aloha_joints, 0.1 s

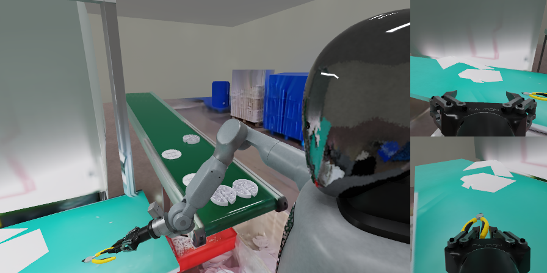R joints -139 -64 64 87 121 27 10, 683 -50 222, 77 45 -45, 47 -88 -8, 20. L joints 73 -45 -48 -121 -50 33 5, 536 315 379, 93 -27 -26, -27 -96 1, 101. Camera 107 344 860, 41 -86 -31, -90 -43 0
[1.280, -0.788, -0.845, -2.113, -0.868, 0.577, 0.094, 1.00, -2.427, -1.124, 1.118, 1.522, 2.105, 0.471, 0.177, 0.20]

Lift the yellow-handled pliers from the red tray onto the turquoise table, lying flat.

[1.280, -0.788, -0.845, -2.113, -0.868, 0.577, 0.094, 1.00, -2.495, -1.128, 1.174, 1.465, 2.073, 0.468, 0.186, 0.00]
